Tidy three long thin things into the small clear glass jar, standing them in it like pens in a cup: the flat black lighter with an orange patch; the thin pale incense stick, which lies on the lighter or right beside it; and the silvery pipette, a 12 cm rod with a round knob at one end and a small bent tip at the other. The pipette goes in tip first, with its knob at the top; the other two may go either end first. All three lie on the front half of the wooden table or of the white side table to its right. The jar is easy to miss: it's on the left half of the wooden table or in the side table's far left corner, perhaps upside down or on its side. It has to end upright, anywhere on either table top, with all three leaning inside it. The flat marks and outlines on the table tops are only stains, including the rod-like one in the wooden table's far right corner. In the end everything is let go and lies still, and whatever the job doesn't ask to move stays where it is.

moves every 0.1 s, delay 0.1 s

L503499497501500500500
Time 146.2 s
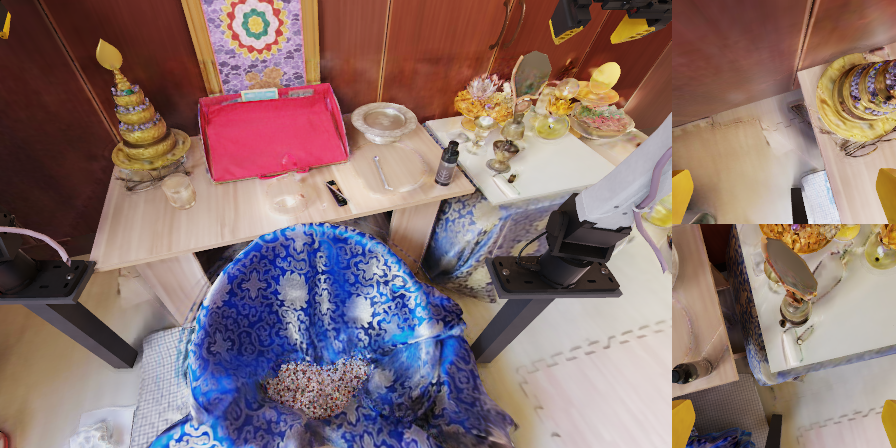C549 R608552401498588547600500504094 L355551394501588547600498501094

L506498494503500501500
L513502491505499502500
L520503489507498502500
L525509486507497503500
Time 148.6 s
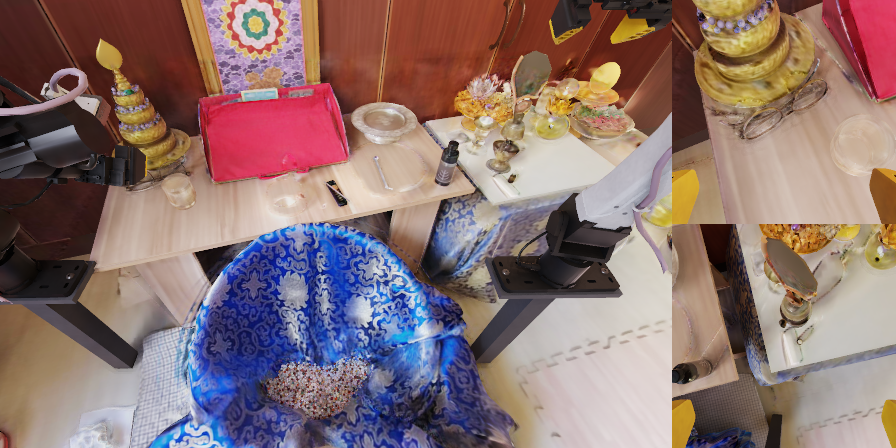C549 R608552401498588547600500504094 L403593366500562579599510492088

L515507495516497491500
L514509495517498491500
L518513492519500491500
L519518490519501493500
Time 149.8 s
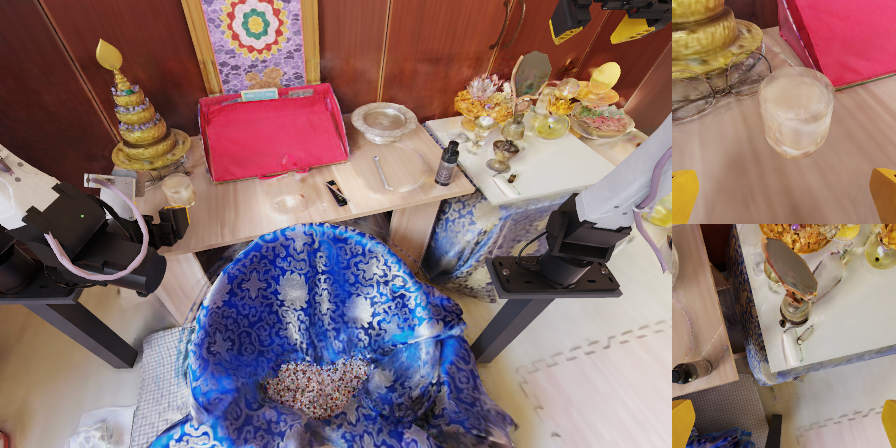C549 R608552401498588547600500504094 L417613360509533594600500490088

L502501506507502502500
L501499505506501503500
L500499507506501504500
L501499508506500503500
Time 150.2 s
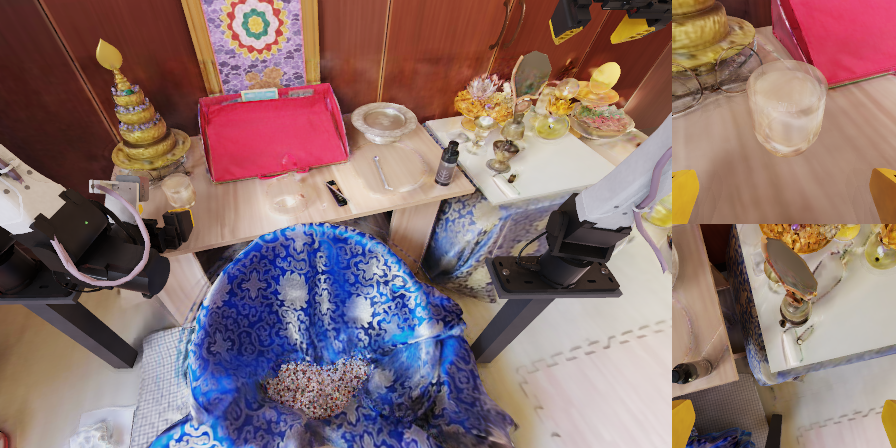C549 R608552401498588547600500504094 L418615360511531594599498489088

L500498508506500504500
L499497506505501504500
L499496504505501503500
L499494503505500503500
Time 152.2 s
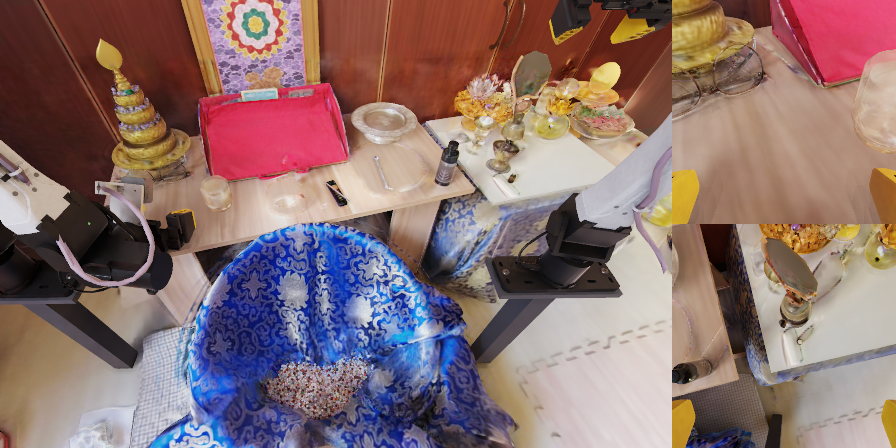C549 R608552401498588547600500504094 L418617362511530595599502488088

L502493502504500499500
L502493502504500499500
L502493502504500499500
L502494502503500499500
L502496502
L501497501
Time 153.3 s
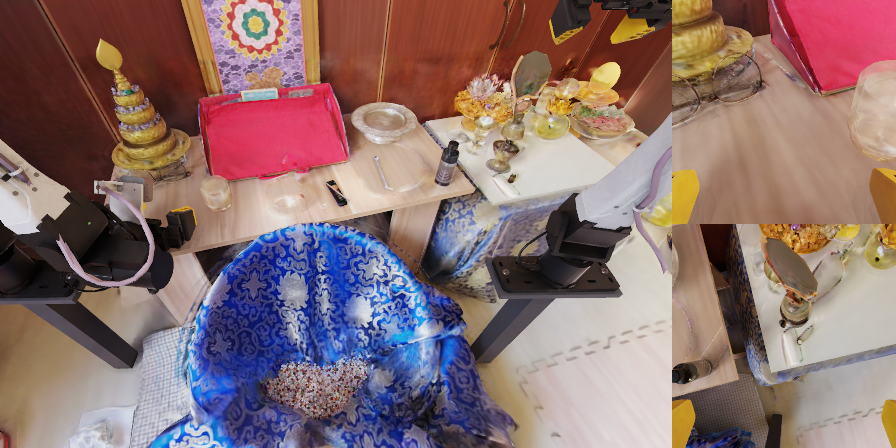C549 R608552401498588547600500504094 L418616362512527596599501488088

L521496499500498497500
L530497498500497497500
L535499498500496497500
L533500499500496496500
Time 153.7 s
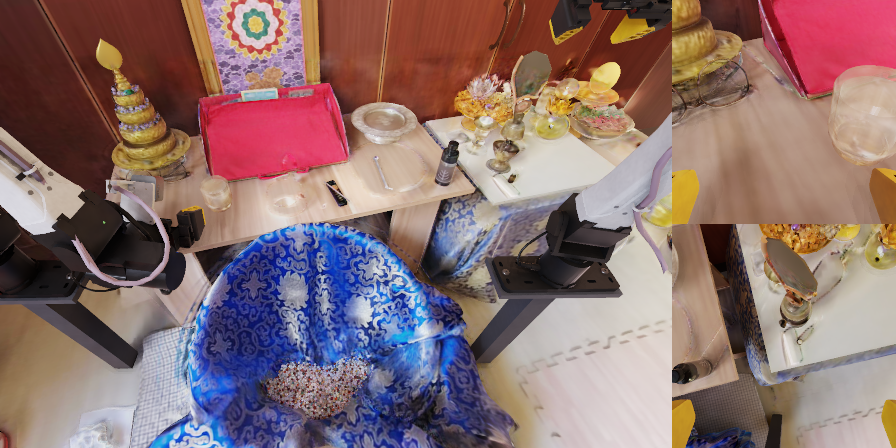C549 R608552401498588547600500504094 L424615362510527596599503489088

L529500499500496496500
L524500500500497496500
L517501500500498495500
L514500500500498497500
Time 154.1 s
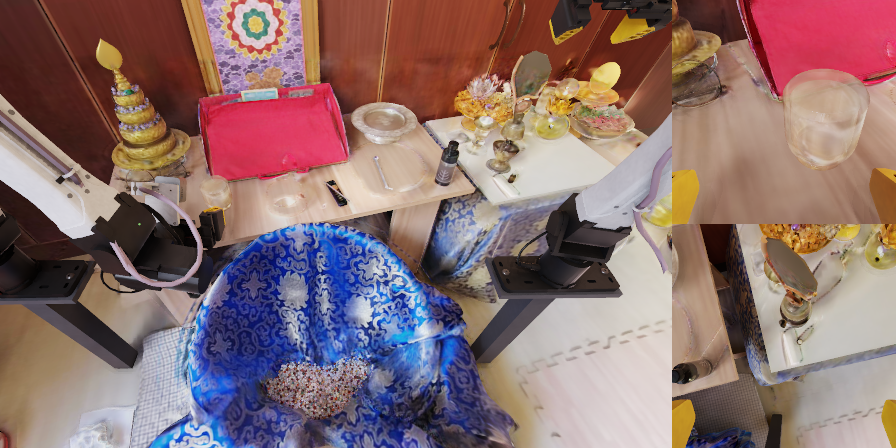C549 R608552401498588547600500504094 L432615361507526596600503492088

L513500500
L514500499500498497500
L513501500500498497500
L513501500500498497500
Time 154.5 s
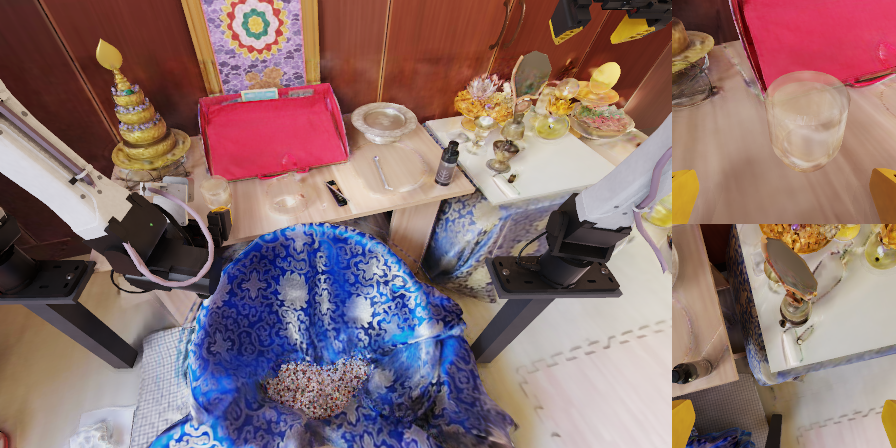C549 R608552401498588547600500504094 L435615361506526596600503493088

L513501500500498498500
L512501500
L509501500499498497500
L506501500
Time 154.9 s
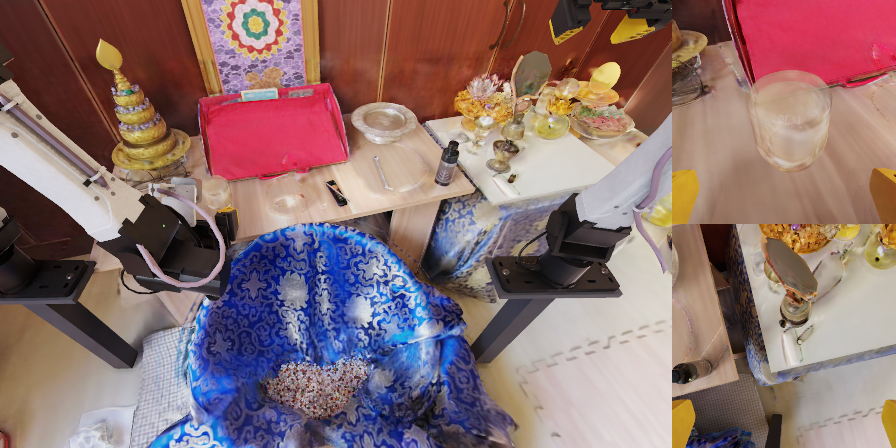C549 R608552401498588547600500504094 L438615361505526596600503494088

L504501500
L504501500
L504501500
L504502500
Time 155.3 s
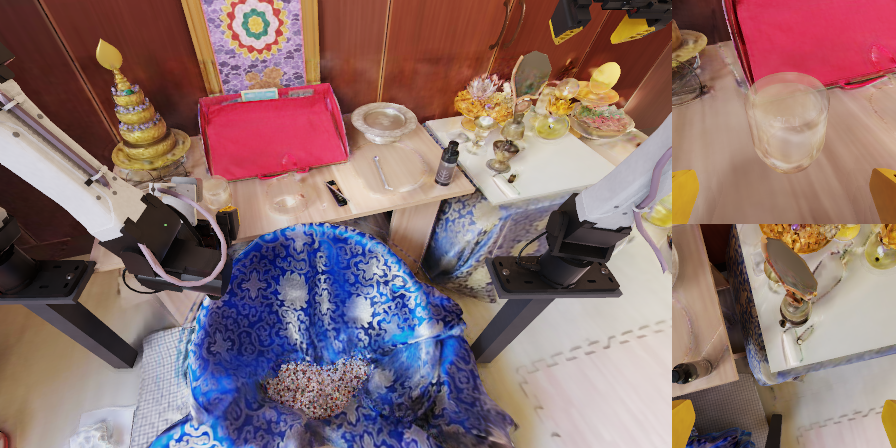C549 R608552401498588547600500504094 L438615361505526596600502495088

L504501500
L504501499
L504501499
L504502499
L504502499
L504502500
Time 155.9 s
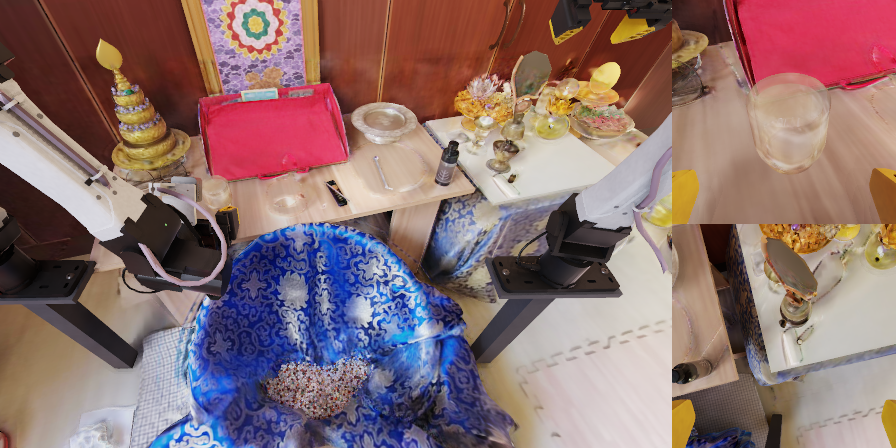C549 R608552401498588547600500504094 L438615361504526596600502495088

L504502499
L504502499
L504502500
L504502499
L504502499
L504502500
L504502500
L504502499
L504502500
L504502500
L504502499
L504502499
L504502500
L504502501
L504502503
L504502507
L503502510
L499502512500501504500
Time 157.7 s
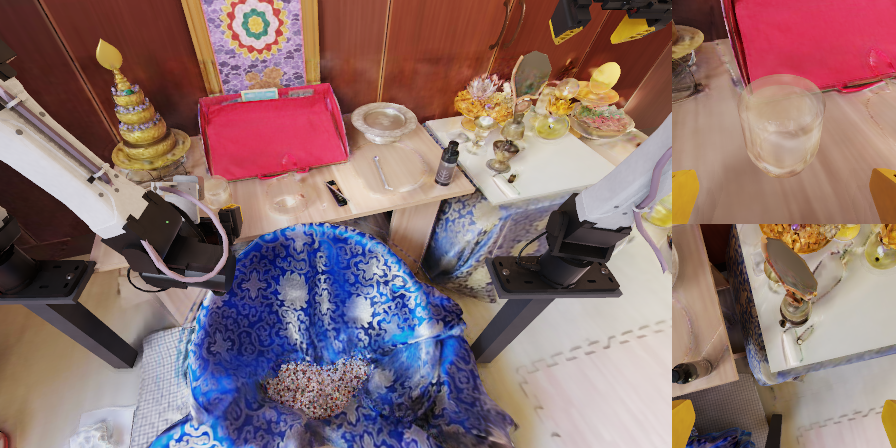C549 R608552401498588547600500504094 L440615363505526596600497496088

L497500514500501505500
L497498514500501506500
L498497513500501506500
L499499513500501506500
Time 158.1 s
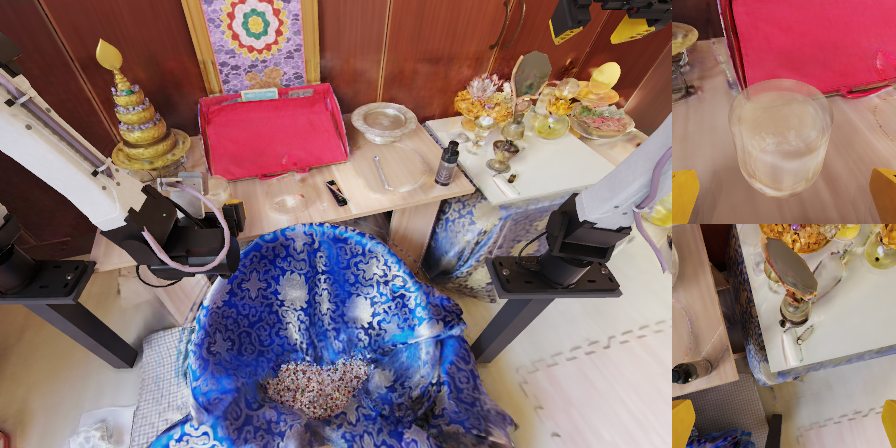C549 R608552401498588547600500504094 L440617367504526596600497496088

L499500513500502505500
L499500512499502505500
L498500510499502507500
L499501508499502505500
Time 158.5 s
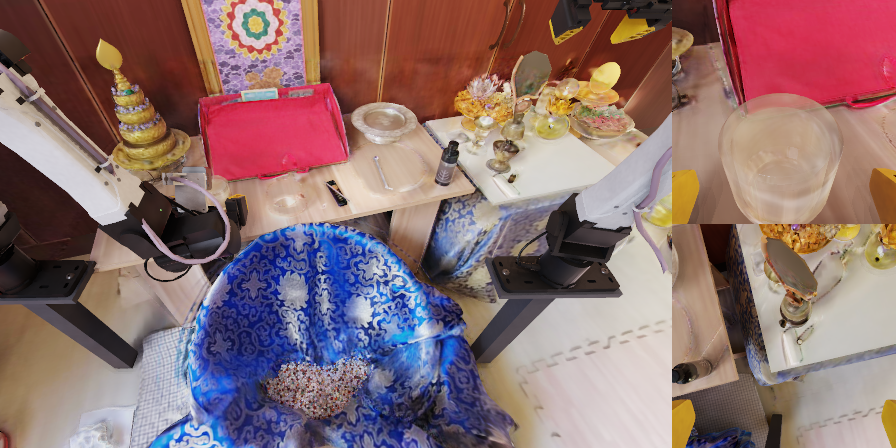C549 R608552401498588547600500504094 L440617372504525597600498496088

L500501505498502504500
L500502505498502504500
L501502505497501502500
L501503507497501502500
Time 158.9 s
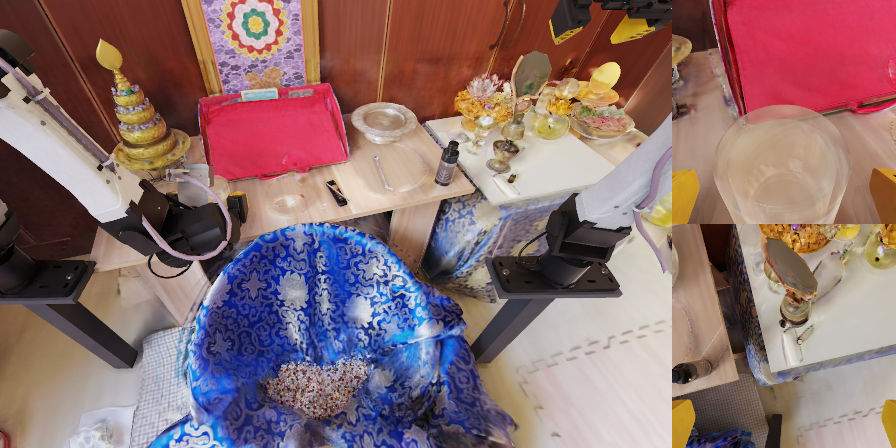C549 R608552401498588547600500504094 L440617374504524597600500496088

L501503504497501501500
L501503502498502501500
L501503500498502501500
L500504499498502502500
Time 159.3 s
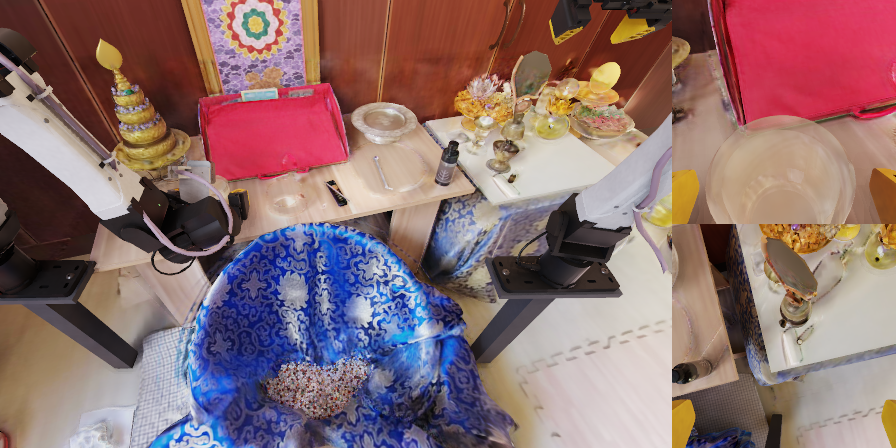C549 R608552401498588547600500504094 L440617376504524597600500496088

L500504499497501501500
L500504499
L501503499
L502502500
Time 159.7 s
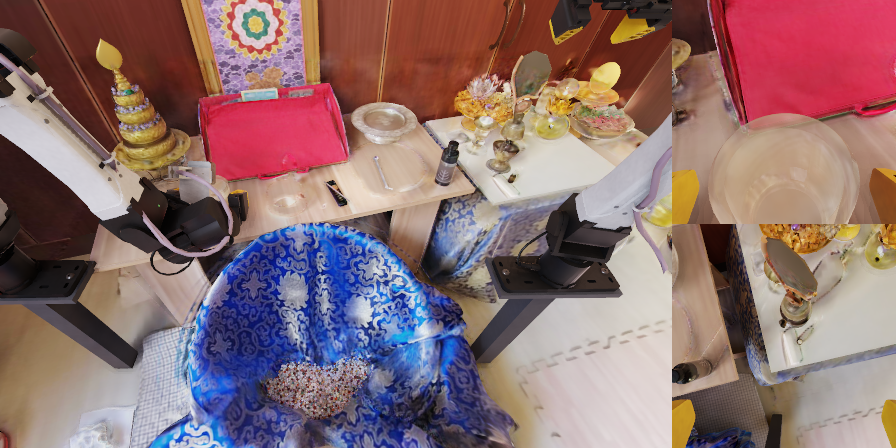C549 R608552401498588547600500504094 L439618376503525597600503496088

L502502500
L502502500
L502502499
L502502499
L502502499
L502502499
L502502499
L502501499
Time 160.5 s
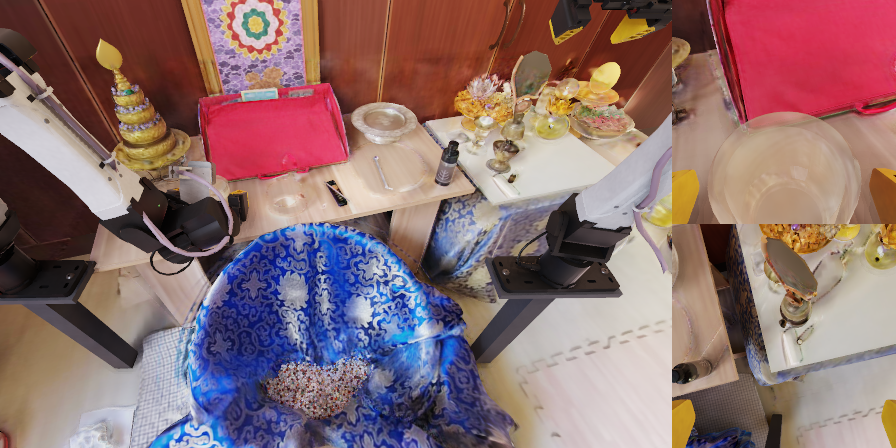C549 R608552401498588547600500504094 L439618376504525597600503496088

hold
L502499500
L502498500
L502498500
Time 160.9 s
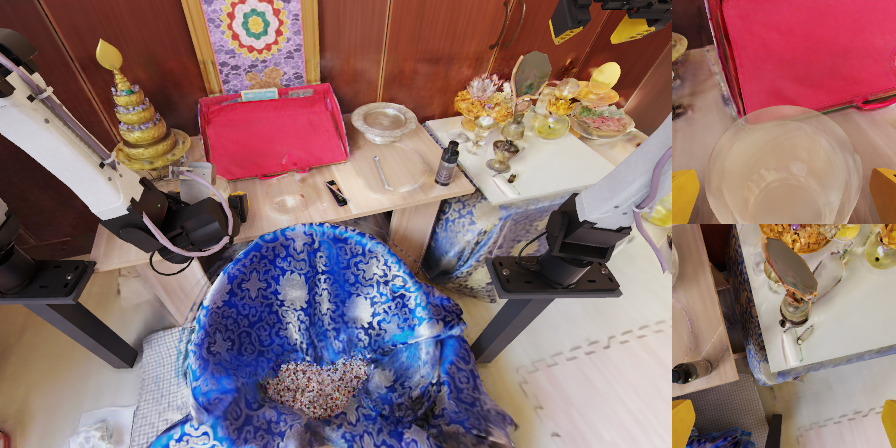C549 R608552401498588547600500504094 L439619375504527596600502495088

L502498500
L502498500
L502498500
L502498500
L502498500
L502498500
L501499500
L500500500500500500500
L500500500500500500462
L500499500500500500462
L500500500500500500482
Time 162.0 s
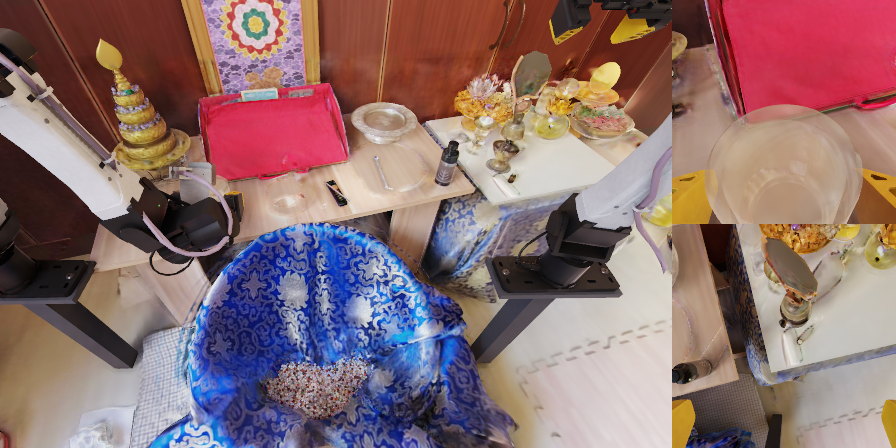C549 R608552401498588547600500504094 L439619375504527596600502495068

hold
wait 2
L503494500500500499505
L506489500500500497500
L507482498501500496500
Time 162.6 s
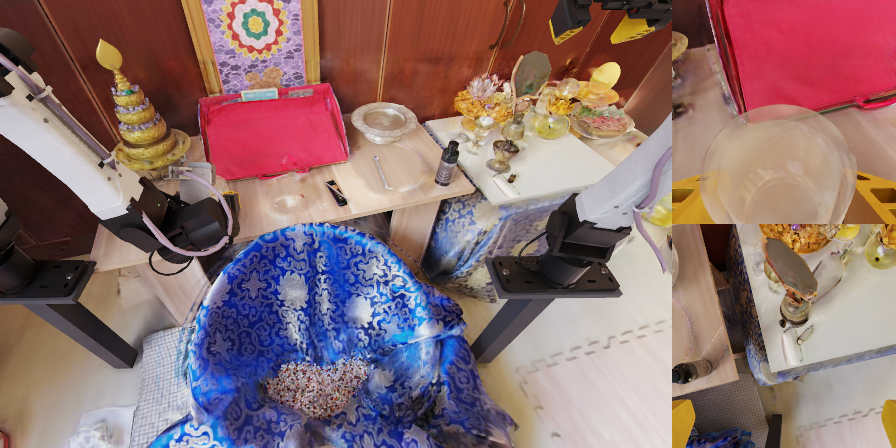C549 R608552401498588547600500504094 L439619375504528596600503495054

L509475496501500494500
L510468493501500494500
L510465491499500494500
L512468489493501494500
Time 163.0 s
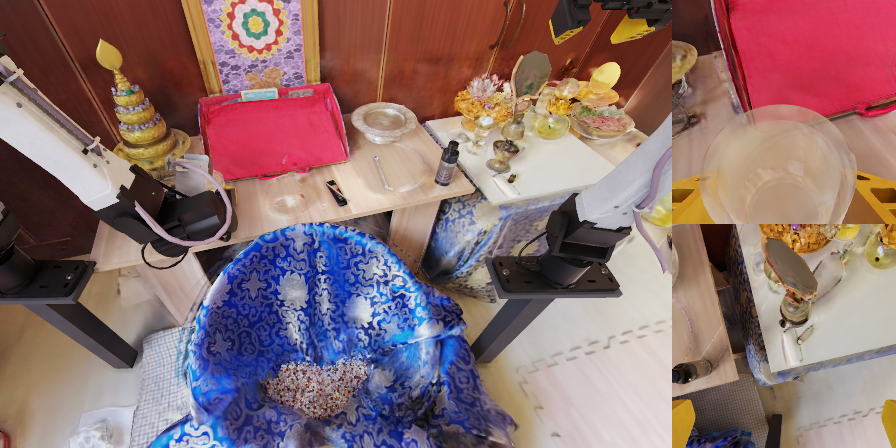C549 R608552401498588547600500504094 L438614375503530595600506495054

L514471491487500493500
L516480493481500493500
L517489495477500492500
L516496496475500494500
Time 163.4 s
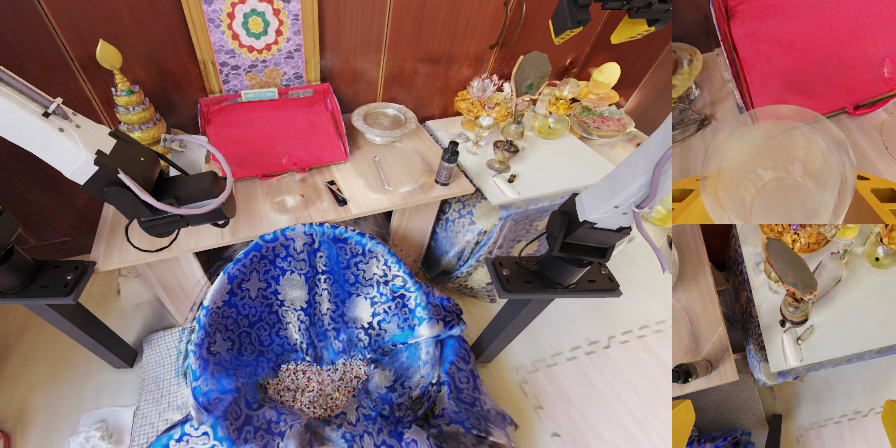C549 R608552401498588547600500504094 L440606372502544590600508494054

L513498498474500496500
L514498497473501497500
L514497496473502497500
L514497495473503497500
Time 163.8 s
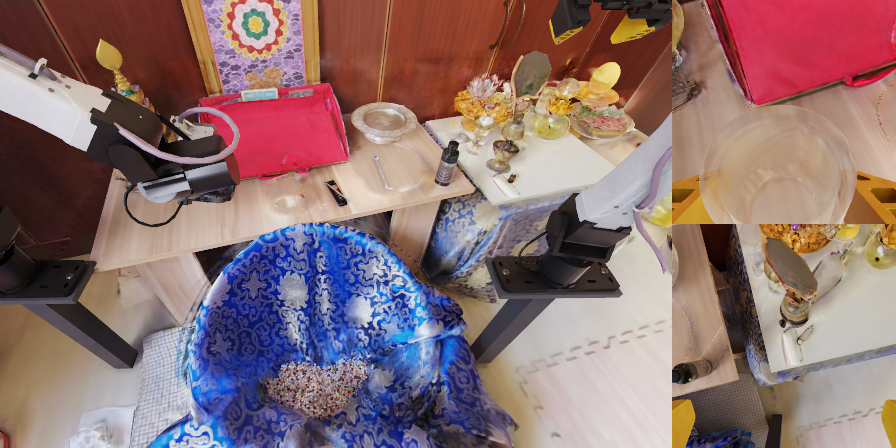C549 R608552401498588547600500504094 L441607372499564577600507495054

L514497495473504498500
L514497495473504498500
L514498495473504498500
L514502494472505499500
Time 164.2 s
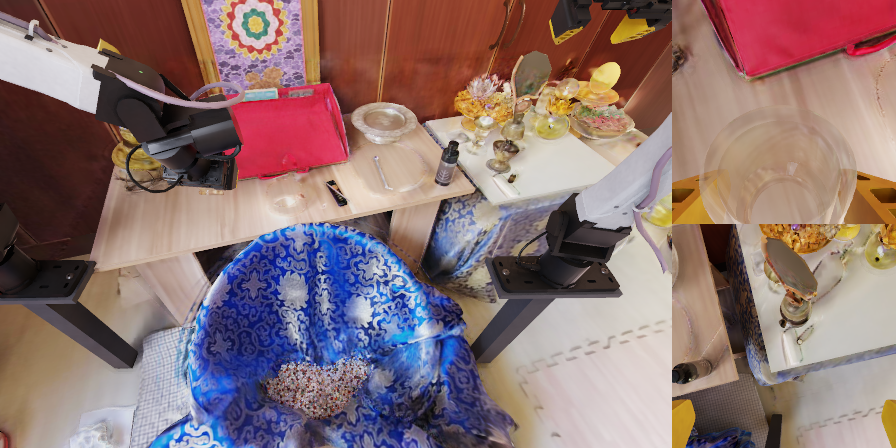C549 R608552401498588547600500504094 L441606371498585553600505495054

L513507493472505500500
L513510492471506501500
L513509492471506500500
L514509493471505499500
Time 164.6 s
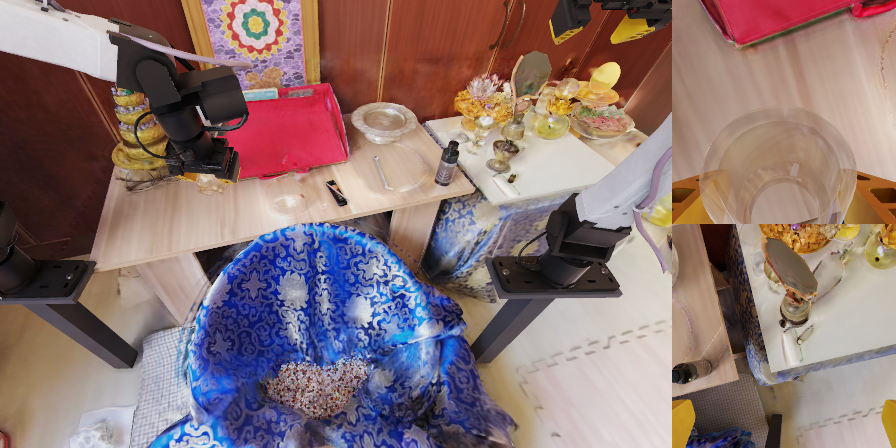C549 R608552401498588547600500504094 L442606371496596527600505494054

L514508493472505498500
L512510492472505497500
L511510491472505497500
L511515492475505497500
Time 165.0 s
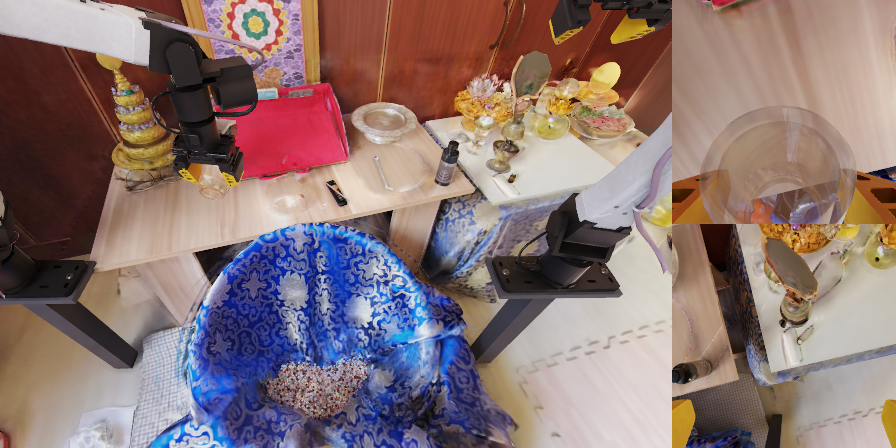C549 R608552401498588547600500504094 L443608370495600499600505493054

L512521492477505497500
L510523492483504497500
L508522493488503497500
L507518495492503497500
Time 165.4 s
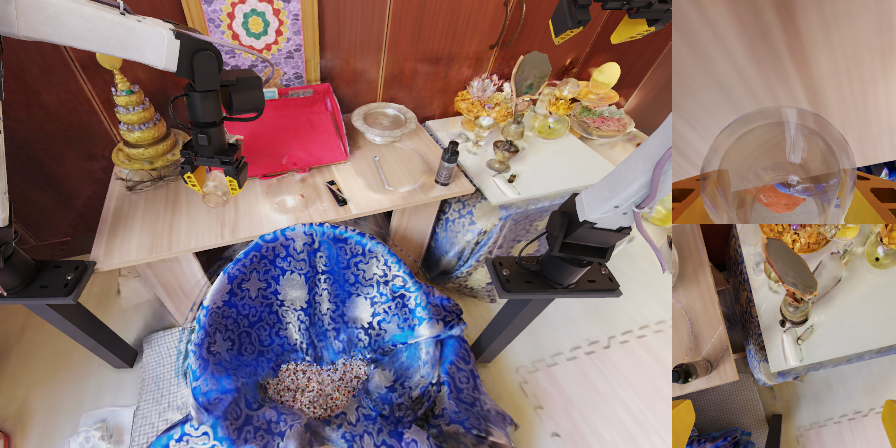C549 R608552401498588547600500504094 L443614369494598479599504491054

L505517496494502498500
L502519496495502499500
L501520496496502500500
L499521495495502501500
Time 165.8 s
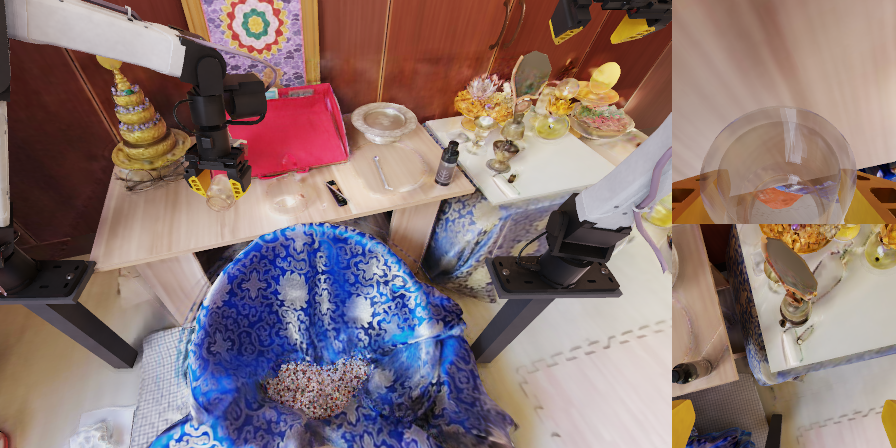C549 R608552401498588547600500504094 L445616368497597477599501490054

L499521495495502501500
L498520495496501501500
L498516495496501501500
L498513495496501501500
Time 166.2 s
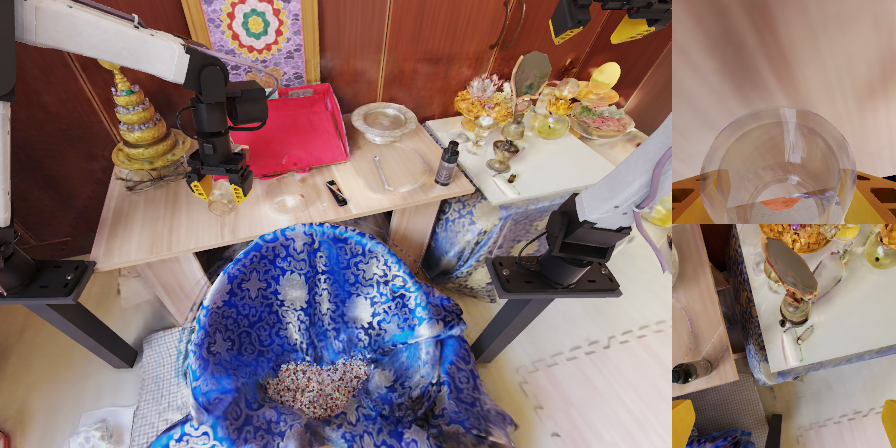C549 R608552401498588547600500504094 L445619368497597477599501489054

L499512496496501501500
L499512496496501501500
L499512496496501501500
L499512496496501501500
L499511496496501501500
L499509496497501500500
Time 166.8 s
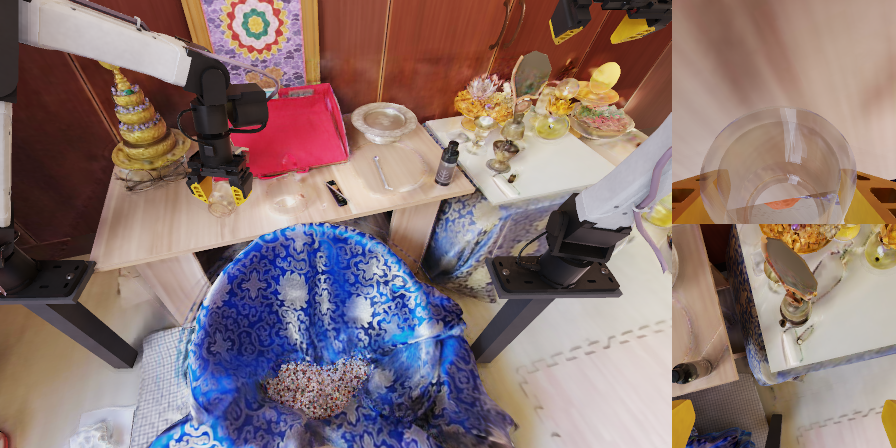C549 R608552401498588547600500504094 L445620368496597475599502489054

L500505497
L500503498
L500503498
L500503498
L500503498
L500503498
L500503498
L500503498
L500503498
L500501499
L500499500500500500500
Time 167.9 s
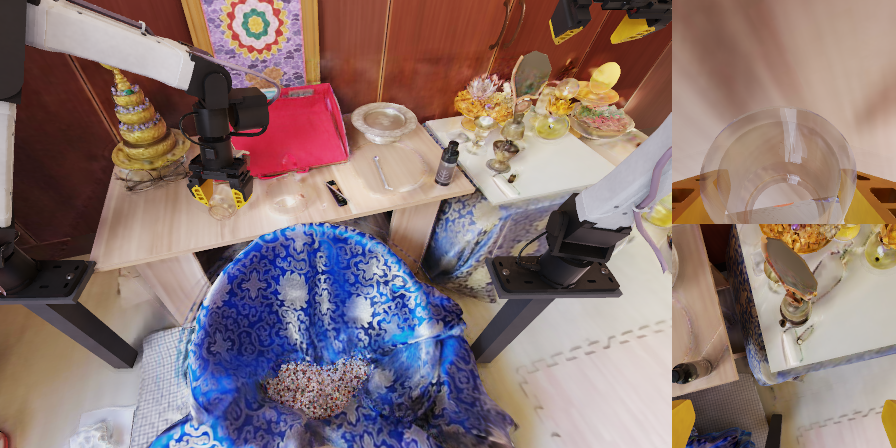C549 R608552401498588547600500504094 L445621368496596474599501489054

L500499500500500500533
L500499500500500500533
L500499500500500500517
hold
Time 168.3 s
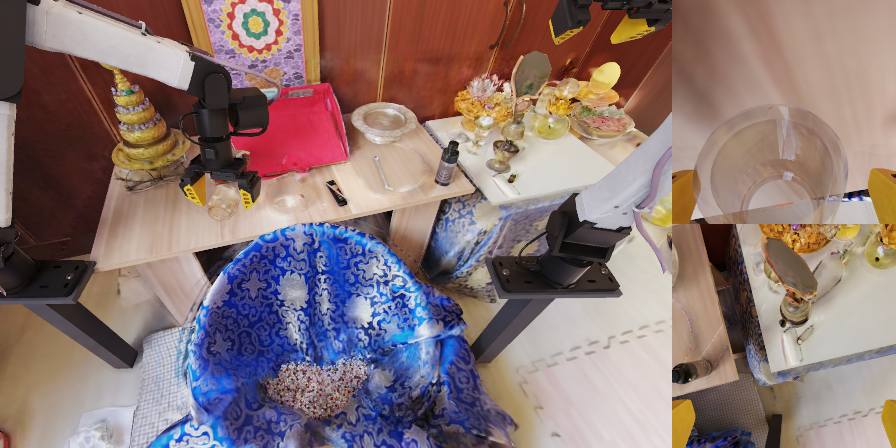C549 R608552401498588547600500504094 L445621368496596474599501489086

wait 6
L502495503502500499500
L504491504502500498500
L505481506503500498500
L507472509503500497500
L508458512504500497500
L508448513506500496500
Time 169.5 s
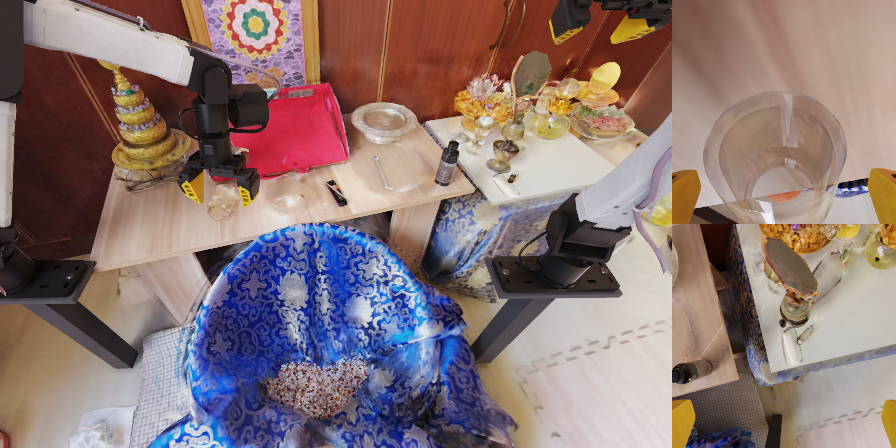C549 R608552401498588547600500504094 L444619367495596473599502489086

L507452510513500497500
L506457507521500497500
L503468502527500498500
L503477496529499499500
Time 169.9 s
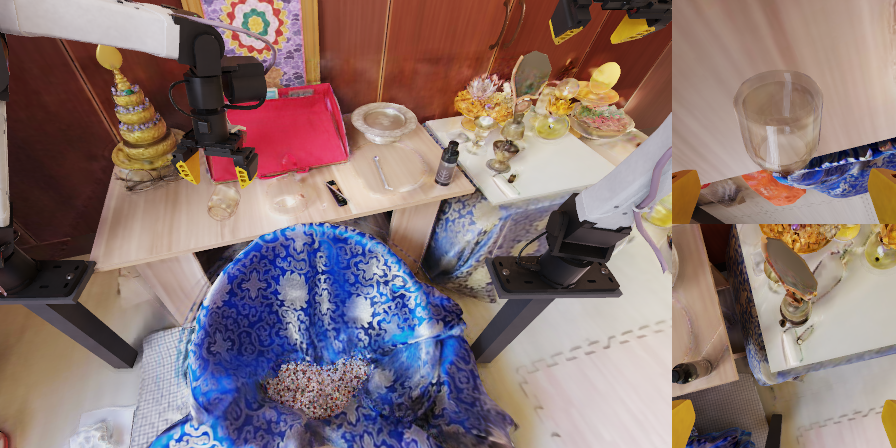C549 R608552401498588547600500504094 L445608370495598478599503489086

L496488493529497501500
L492494495529495502500
L490495496530495502500
L491493497531495500500
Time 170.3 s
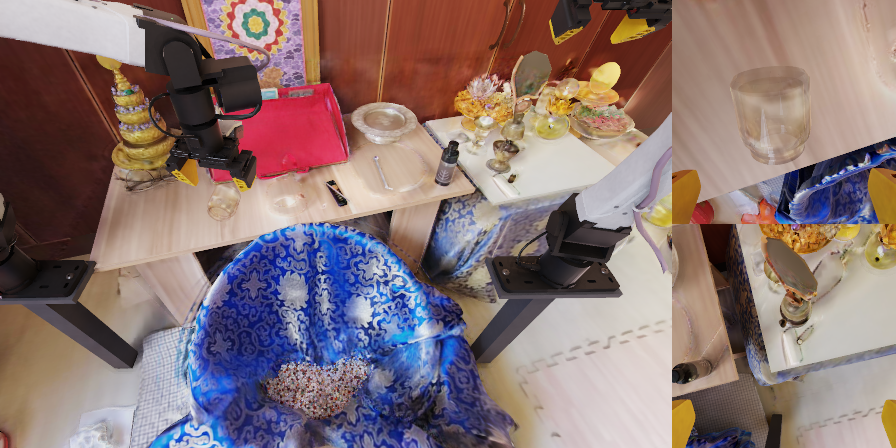C549 R608552401498588547600500504094 L446605365496600505599504486086

L492493497532495499500
L492493498532495498500
L493492499532495496500
L494490500532496495500
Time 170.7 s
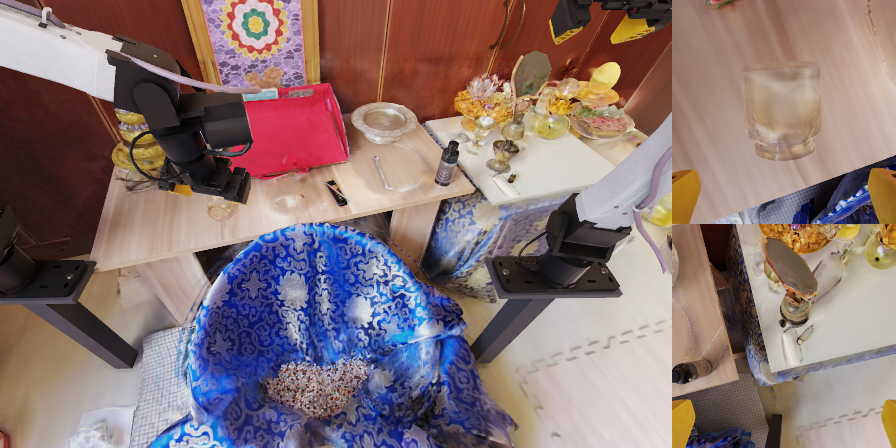C549 R608552401498588547600500504094 L444608360495594535599510487086

L496488500533496493500
L497487500533497492500
L497487500533498491500
L498485500532498490500
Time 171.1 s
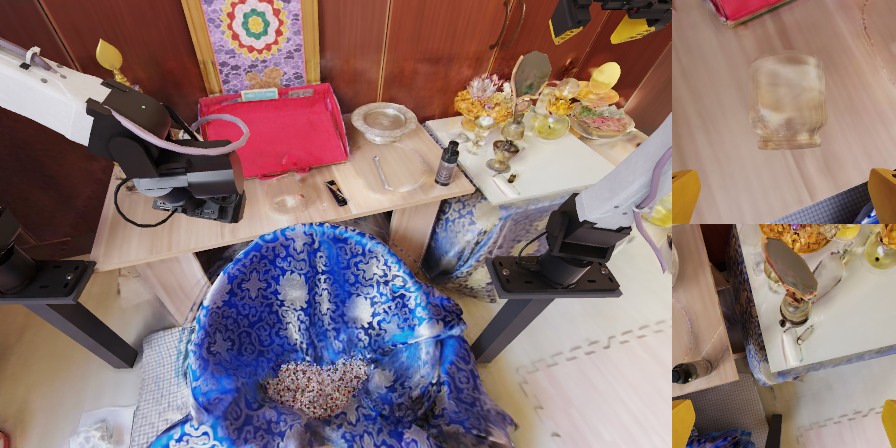C549 R608552401498588547600500504094 L443610357498581559599510489086

L498485500532499489500
L499487501531499489500
L499494504528500490500
L501499507525500492500
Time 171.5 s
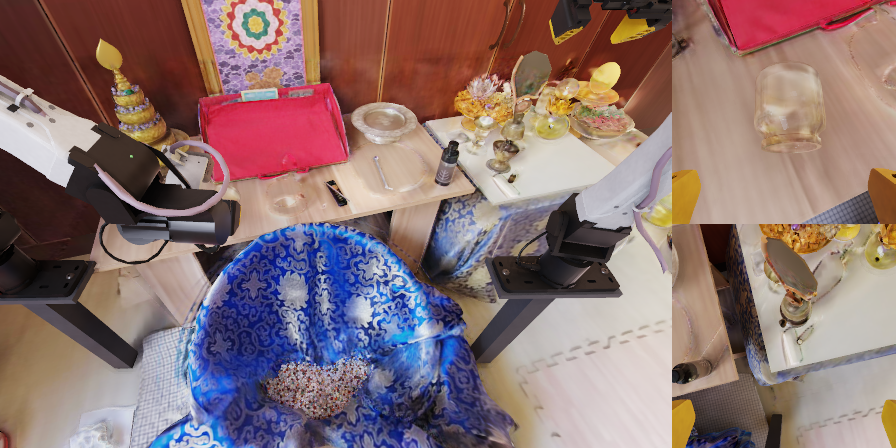C549 R608552401498588547600500504094 L442609355504565576599507489086

L499500507520500495500
L500499507515500496500
L501498506511500496500
L501499506509500498500
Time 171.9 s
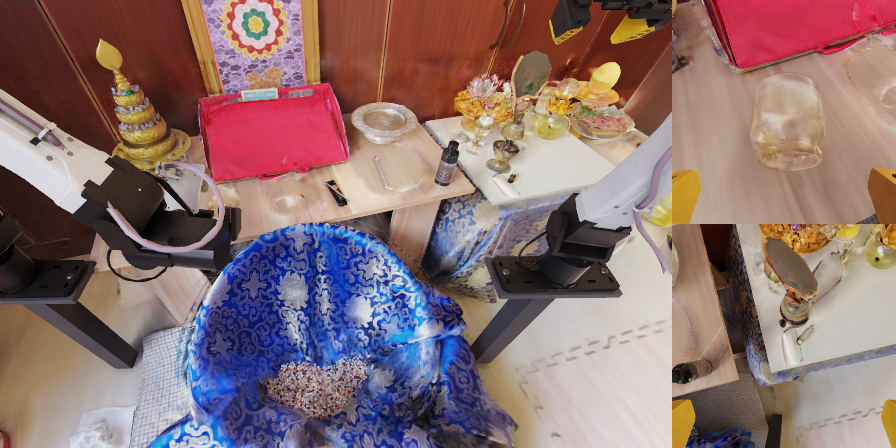C549 R608552401498588547600500504094 L442612356509550586599502489086

L501501506507500499500
L500503506507500500500
L499501505506501501500
L498499505506501501500
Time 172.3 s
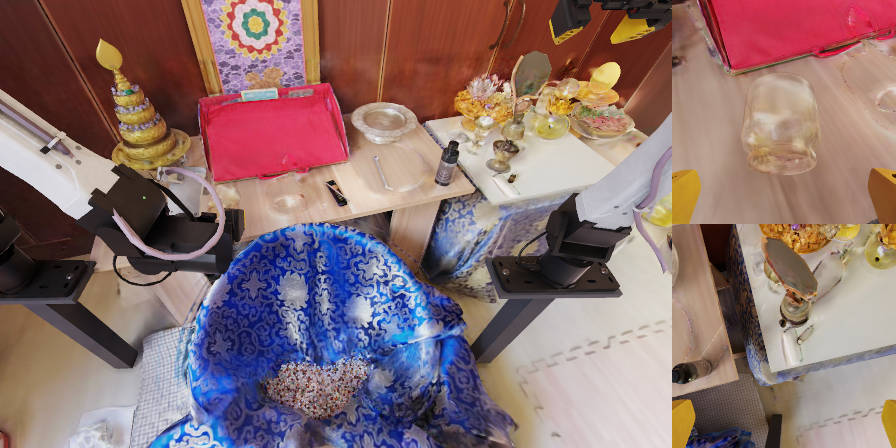C549 R608552401498588547600500504094 L443614357510547588599500489086

L499496504505500501500
L499495504505500501500
L499495504505500501500
L499495504505500501500
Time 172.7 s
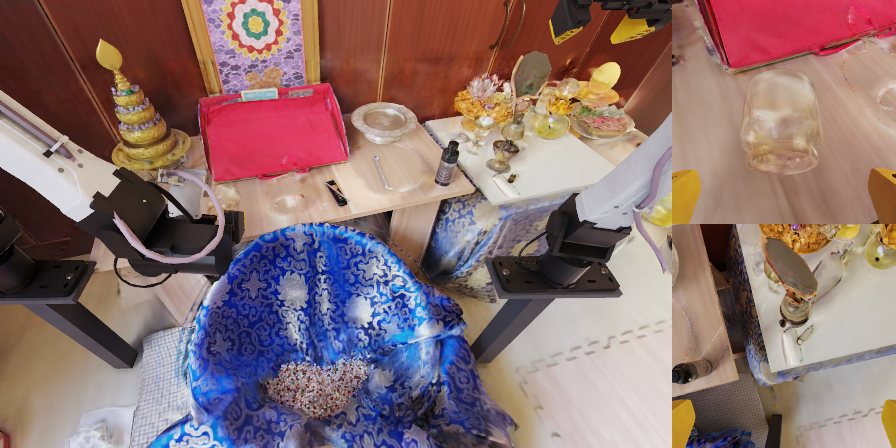C549 R608552401498588547600500504094 L443615357511547588599500488086

L499495504505500501500
L499495504505500501500
L499495504505500501500
L499495504505499500500
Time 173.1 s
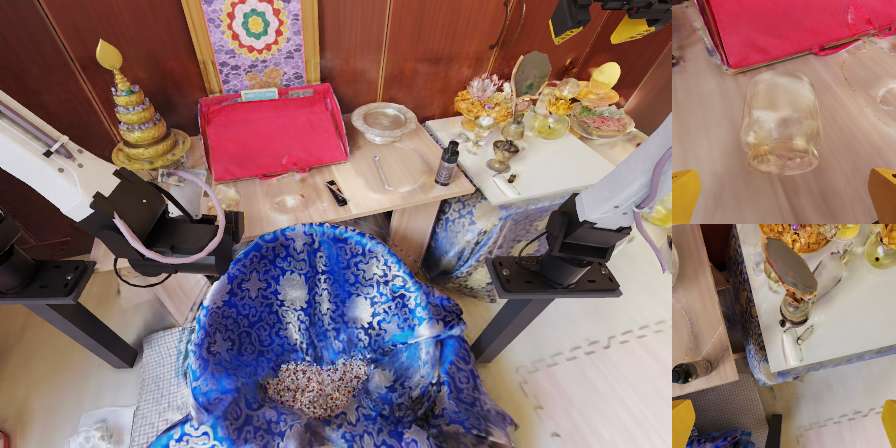C549 R608552401498588547600500504094 L443615357511547588599501488086

L499495504505499500500
L499495504505499500500
L499495503505500500500
L499495503504500500500
L499495504504499500500
L499495503504499500500
L499495503504499500500
L500495503504500499500
L500495503504500500500
L499495503504500500500
L499495503504499500500
L499495503504499500500
L500495503504499500500
L500495503504500500500
L501495503504500499500
L500495503504500500500
L500498507504499500500
L501500511504498500500
L501504517504497501500
L500507520504498502500
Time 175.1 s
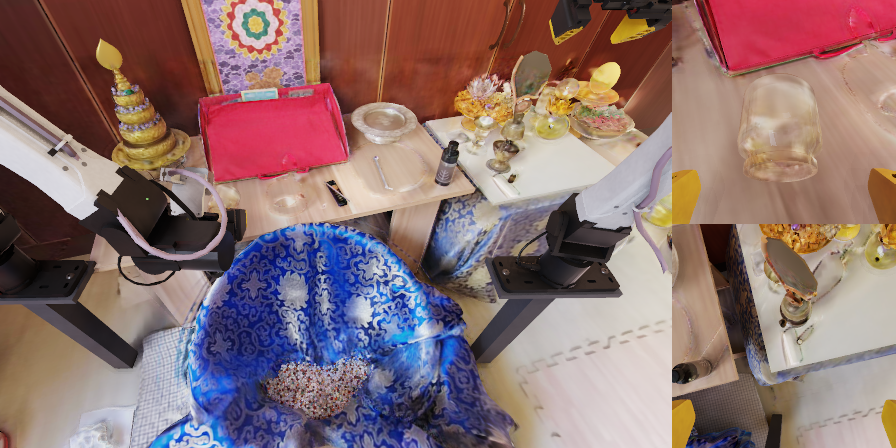C549 R608552401498588547600500504094 L444615359510546588599499489086

L499504515504499502500
L497504514504500505500
L498504514504501504500
L498505515504500504500
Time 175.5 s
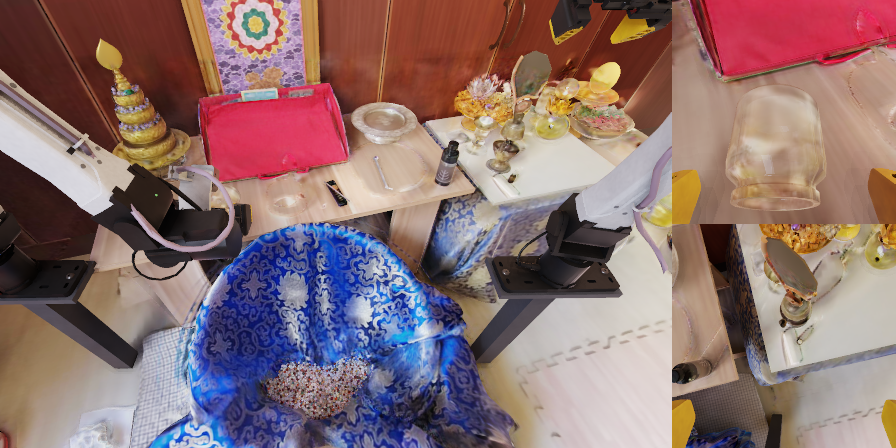C549 R608552401498588547600500504094 L445617364509546589600497491086

L496503511504500506500
L497503509503501505500
L498502509503501503500
L497503510503500503500
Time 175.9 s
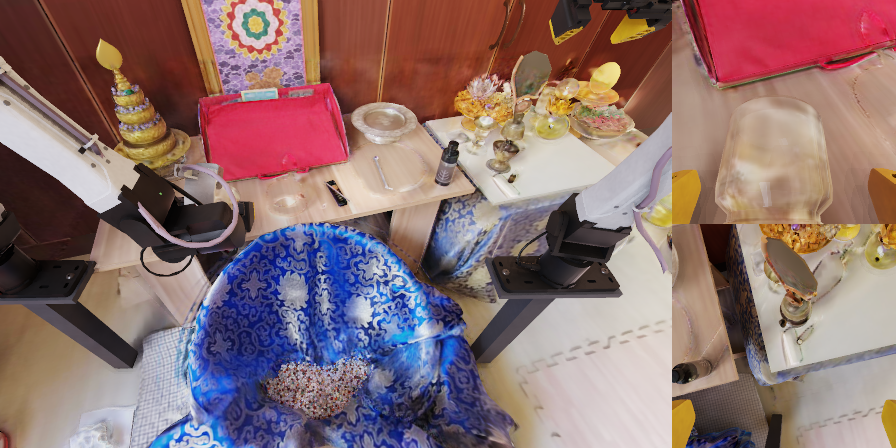C549 R608552401498588547600500504094 L445619367509545589600498491086

L497503509502500504500
L497504509502500504500
L497503506502500503500
L497502504502500503500
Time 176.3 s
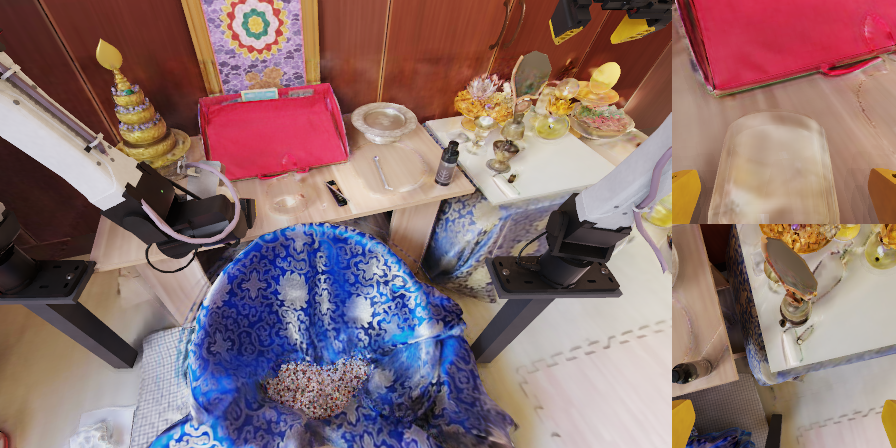C549 R608552401498588547600500504094 L445619370509544589600499491086

L497501502502500503500
L497501501
L497501501
L498501501
